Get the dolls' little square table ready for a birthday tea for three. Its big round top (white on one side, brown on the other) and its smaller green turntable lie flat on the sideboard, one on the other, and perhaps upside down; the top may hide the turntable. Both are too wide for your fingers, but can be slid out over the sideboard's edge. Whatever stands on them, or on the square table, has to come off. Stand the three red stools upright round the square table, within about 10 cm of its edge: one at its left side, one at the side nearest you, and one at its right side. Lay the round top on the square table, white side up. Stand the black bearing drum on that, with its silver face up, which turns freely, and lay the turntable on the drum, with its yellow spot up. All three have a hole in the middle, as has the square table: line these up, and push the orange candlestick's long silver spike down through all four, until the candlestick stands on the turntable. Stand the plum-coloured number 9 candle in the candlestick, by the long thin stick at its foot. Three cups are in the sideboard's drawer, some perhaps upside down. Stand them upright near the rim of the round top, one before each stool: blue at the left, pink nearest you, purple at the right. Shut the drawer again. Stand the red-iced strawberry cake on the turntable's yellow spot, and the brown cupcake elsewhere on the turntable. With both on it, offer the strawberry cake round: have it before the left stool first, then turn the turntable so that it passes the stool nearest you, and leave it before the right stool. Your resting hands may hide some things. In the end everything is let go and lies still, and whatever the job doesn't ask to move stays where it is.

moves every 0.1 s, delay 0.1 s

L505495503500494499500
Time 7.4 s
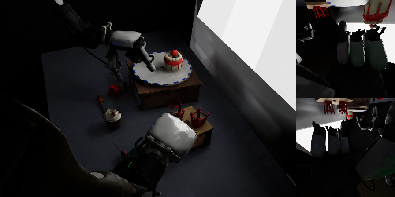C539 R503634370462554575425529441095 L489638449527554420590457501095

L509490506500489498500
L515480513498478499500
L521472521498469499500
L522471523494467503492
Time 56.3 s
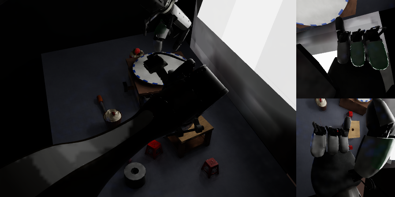C539 R511603386524512596534406503043 L514631485515583447574526562063

L498503518497497499500
L500501505
hold
hold
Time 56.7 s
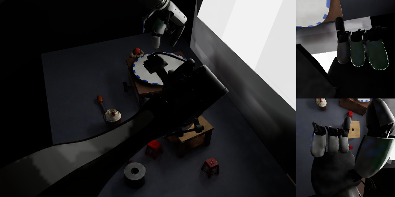C539 R511603386524512596534406503043 L514632488516582445573527562063

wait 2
L500504498
L500509498
L498515497
L498519496
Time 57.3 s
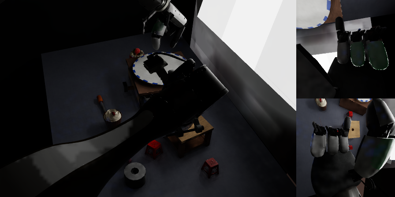C539 R511603386524512596534406503043 L514636487517582445573527563063

L498516496
L498512498
L498506496
L498503494
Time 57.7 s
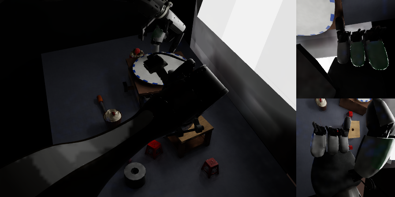C539 R510603386524512596534406503044 L513639486517582446573527563063

L495502488
L493502482
L490502476
L488502472
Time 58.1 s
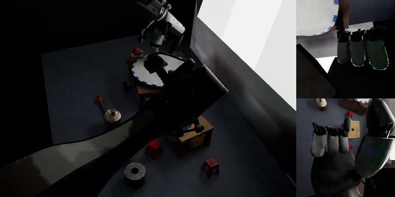C539 R510603386524512596534406503044 L511639480518582446573525563063

L487502472
L488502474
L490502477
L491502480
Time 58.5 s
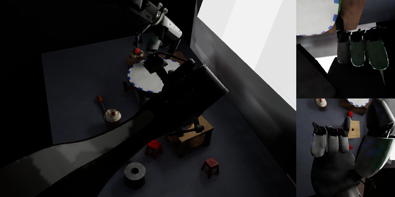C539 R510603386524512596534406503044 L509639473518583447574524563063

L492503482
L492503483
L493504485
L493504485
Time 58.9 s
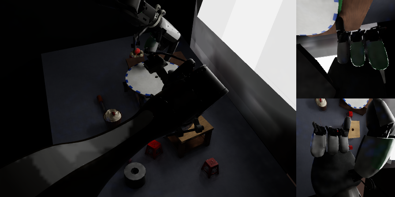C539 R510603386524512596534406503044 L507639470518583447574524563063

L494504487498500503500
L494504486498500503500
L494504485
L494504485
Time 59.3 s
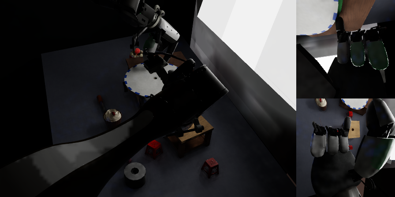C539 R510603386524512596534406503044 L506638468518583448574524563063

L495505488
L496505489
L496505490
L496505490
L496505490
L497504491
L497504491
L497504491
L497504492
L497504492
L497504491
L497504491
L497504492
L497504492
L497504491
R498505505500501500500 L498501494
R496511510499502499500 L498497496
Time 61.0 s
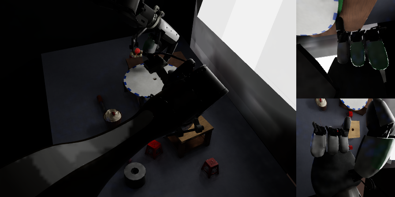C539 R510604387524512596534406503044 L506638468518583447574524563063

R489525521497503497496 L500488499
R483535530496503495500 L502479503
R475543538496503493500 L505477506
R471547542496503493500 L506478508502499497500
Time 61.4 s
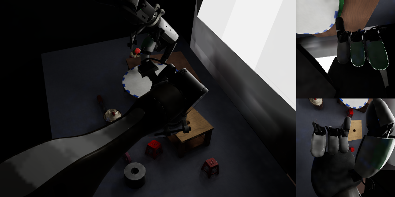C539 R508616396534515593529404505044 L505634465514582444573530561063

R467549544496501493500 L505486509502499497500
R467550544497501493500 L504492508502499498500
R467545543498500494500 L503495508
R466540540498499495500 L503495508
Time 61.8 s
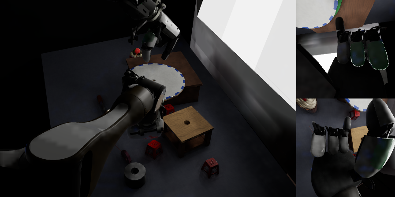C539 R498636412544517588519402509044 L505632465514582444573529562064

R473528531499498496500 L503495508
R478519522500497498500 L503495508
R488510512 L502497506
R494504505 L501498504
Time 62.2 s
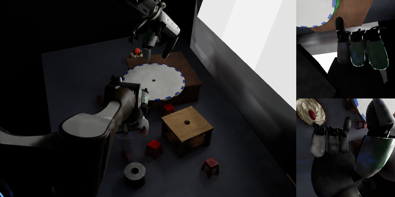C539 R491643420542516589517402510044 L506631466515582445573528562064

L500499503
L500499502
hold
hold
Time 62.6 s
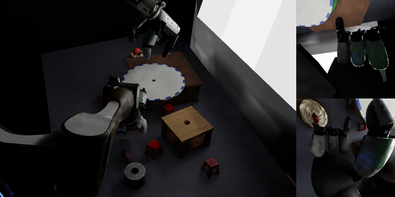C539 R491643420542516589517402510044 L506631467516582446573527562064

hold
R503500504500500499490
R505500508500500499490
R506500511500500500493
R504499511
R503499510
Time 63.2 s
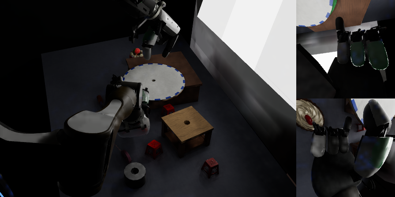C539 R494643423543515589516402509035 L506631467516582446573527562064

R502499509
R502499509
R502499509
R502500508
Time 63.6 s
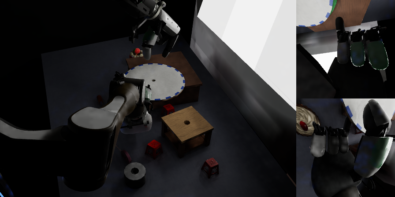C539 R495643426543515589516402509035 L506631467516582446573527562064

R501500506
R500499503
hold
R499500501499500500467
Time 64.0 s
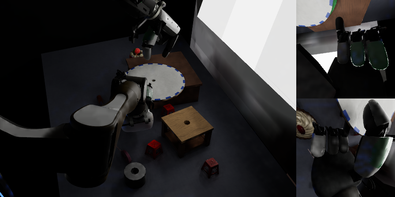C539 R496643427543515589516402509035 L506631467516582446573527562064

R499500501500500500467
R499499501500499500482
hold
hold
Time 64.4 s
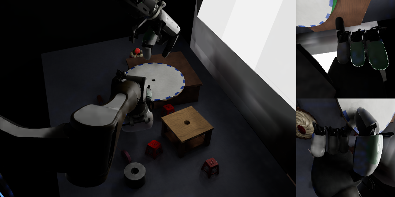C539 R495643427542516589516402510007 L506631467516582446573527562064

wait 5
R500497500 L498495507499498498500
R500494500 L496490513498497497500
R501486498 L491482526497493494500
R502479497 L487476536496491492500
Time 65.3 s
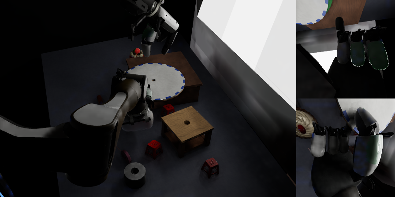C539 R496641427542517589516402511007 L505627471521581445572526565064

R509476484 L487479534497491494500
R516477472 L488485528497493495500
R527484453 L493493514498496498500
R535491440 L497497504
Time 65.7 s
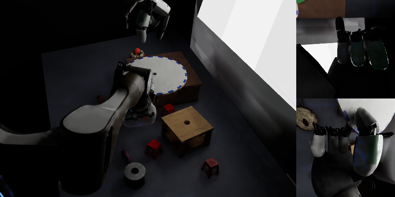C539 R500632416538516591516402510007 L501621482531577445567523571064

R540502432499504500498
R541510430499505501498 L501500498
R538517435499505501498 L500500498
R537519440500506500498 L500500498
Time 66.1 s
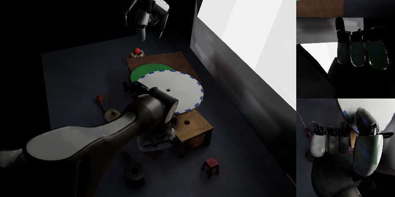C539 R510635395538517591517402511007 L501621482532577445567523570064

R528516456500505499498
R520512470499505499498
R510505486
R504501495
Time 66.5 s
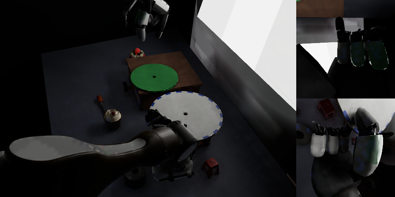C539 R518641382542517589516402511007 L501621482532577444567523570064

hold
hold
R500503500
R500506501
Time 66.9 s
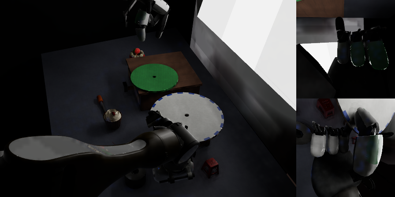C539 R518640383542517589516402511007 L501621482531577444567523570064

R501508500
R501509500
R501509500
R501508500
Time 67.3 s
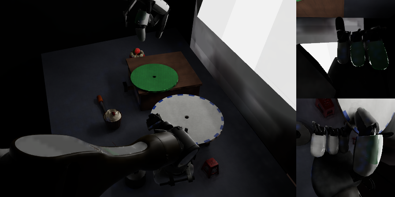C539 R518643383542517589516402511007 L501621482531577444567523570064

R501507500
R501506500
R500504500
hold
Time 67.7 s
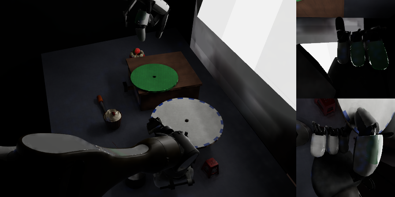C539 R518646382542517589516402511007 L501621482531577444567523570064

R500501500500500500528
R500500500500500500528
R500500500500500500519
R500500499500499500512
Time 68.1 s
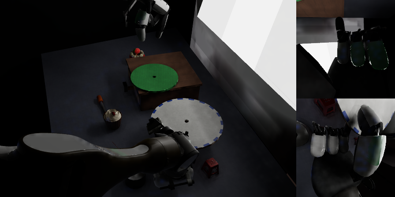C539 R518646382543517589516402511019 L501621482531577444567523570064

R500500499500500500509
R501501499500500500507
R500500500500500500506
R500500500500500500505
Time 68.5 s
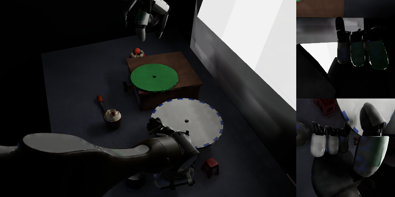C539 R519646382542516589516402510023 L501621482531577444567523570064

R499500500500500500505
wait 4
R498500495
R495500490
R490497480499503504500
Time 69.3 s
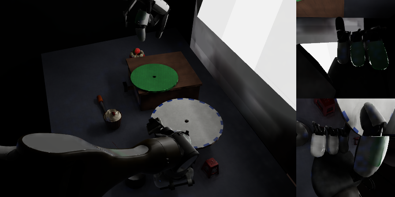C539 R517646381542516589516402510024 L501621482531577444567523570064

R486493474498506508500
R483484475496514518514
R480478478493520527514
R475475484492522533527
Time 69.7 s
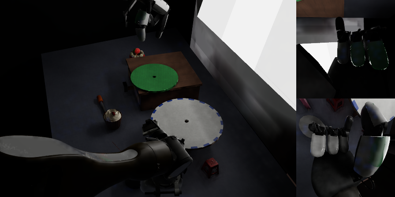C539 R511642373553533578541409510030 L501621482531577444567523570064

R474477487492524536523
R472486489492525538533
R472494490492525538527
R472507491492524538532
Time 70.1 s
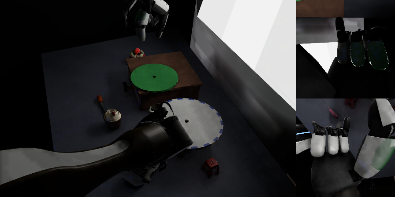C539 R500636368548573548586450491061 L501621482531577444567523570064

R473516491492524538524
R477525491492524536517
R479529492492523534510
R484525493493517525507
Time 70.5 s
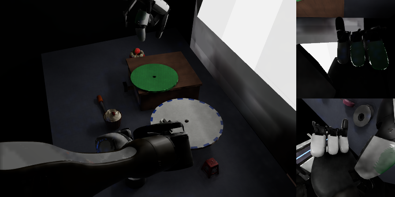C539 R492644365523593529593488466076 L501621482531577444567523570064

R489519495496511517506
R494509498498505508505
R499504499499502503500
hold
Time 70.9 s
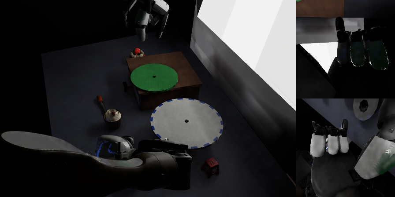C539 R489648364512596524590500457078 L501621482531577444567523570064

hold
hold
hold
R500503501
R501507502
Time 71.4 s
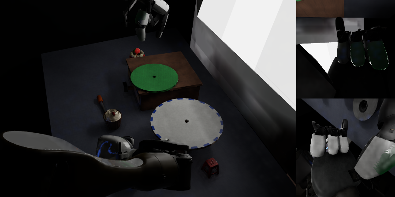C539 R489649364511597524590500457078 L501621482531577444567523570064

R502513503
R502516504
R501515504
R501513504
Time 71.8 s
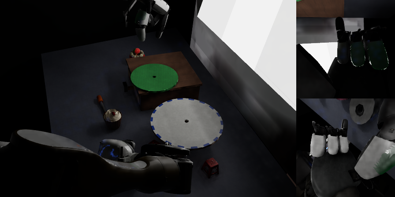C539 R490654365510597524590501457078 L501621482531577444567523570064

R500510503
R501509502
R501508502
R501508502
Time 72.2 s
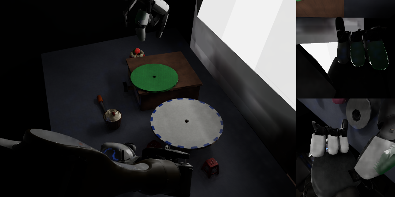C539 R490657365510597524590501457078 L501621482531577444567523570064

R501507502
R501506502
R501504502
R500502501
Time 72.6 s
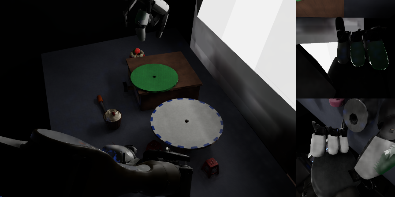C539 R490659366510597524590501457078 L501621482531577444567523570064

R500501501500500500460
R501500500500500499460
R500500500500500499473
R500500500500500500489
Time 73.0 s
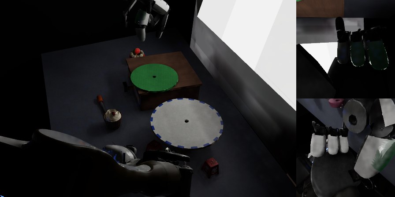C539 R490659366510597524590501457056 L501621482531577444567523570064

R501500500500500500489
R501500500500500500489
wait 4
R500495500
R500490500
R505476504500502500490
R508462509501503500490
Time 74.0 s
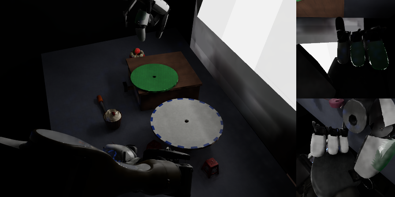C539 R491657366511597521590500456056 L501621482531577444567523570064

R519452520502507499490
R528449527502511498490
R538453538503514498490
R542458545504516498490
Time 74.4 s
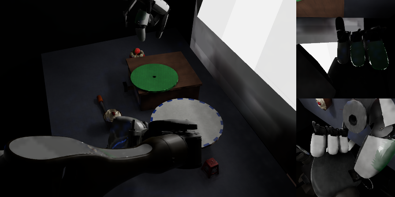C539 R500639374512598518583500444056 L501621482531577444567523570064

R547469551503518498490
R548477554503518498490
R543492551503516498490
R537503547502514499490
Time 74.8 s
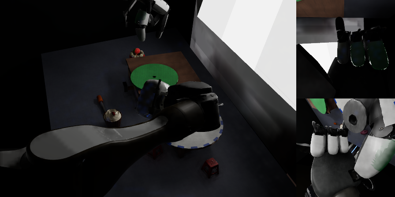C539 R521631394520597516563500423056 L501621482531577444567523570064

R523511533501510500490
R512513522501505500490
R503509511
R500504504
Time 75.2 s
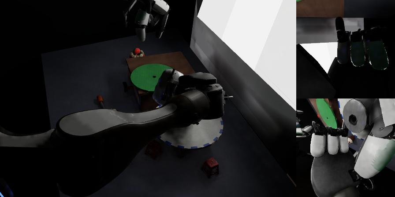C539 R526635401521597515558500418056 L501621482531577444567523570064

hold
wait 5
R499501501
R499503501499500499490
R498506501
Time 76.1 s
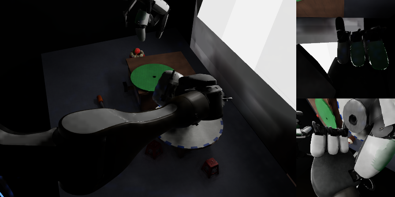C539 R526636401521597515557500418056 L501621482531577444567523570064

R498508500
R498507500
R498506500499500499490
R498505501
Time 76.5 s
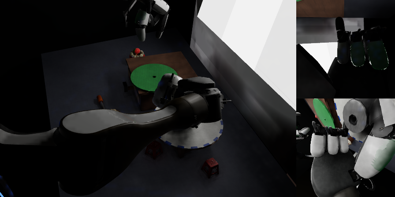C539 R526638401522597514557498418056 L501621482531577444567523570064

R499503501
R499502500
R499501500500500500525
R499501500500500500525
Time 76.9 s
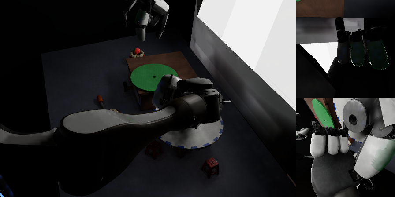C539 R526638401523596514557498418057 L501621482531577444567523570064

R499501500500500500516
R499501500500500500510
R499501500500500500507
R500500500500500500506
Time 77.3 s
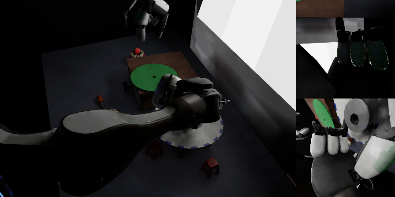C539 R526638401523596514557498418069 L501621482531577444567523570064

R500500500500500500505
R500500500500500500505
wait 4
R500495499 L496499498502504498500
R499491499 L492497496503508497500
R500481495 L482497492508517495496
